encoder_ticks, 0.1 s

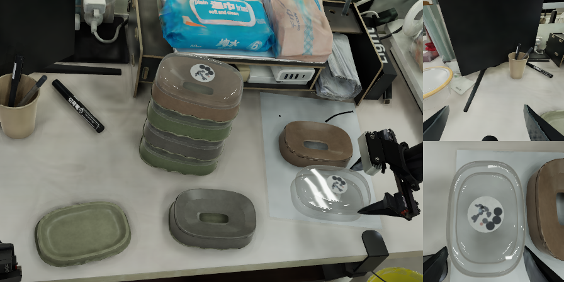R joints -19 110 73 -55 -33 -101, 345 -322 44, 11 51 -85, 99 -16 3, 84. L joints 1 2 1 -5 -6 2, 244 328 142, 98 12 -13, 12 -99 -4, 88. Camera -105 192 772, 59 -27 -76, -17 -96 21
1831,3299,2877,1418,1678,904,84,2056,2066,2059,1993,1977,2074,88

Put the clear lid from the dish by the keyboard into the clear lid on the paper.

1831,3307,2879,1416,1678,903,72,2056,2066,2059,1993,1977,2074,88
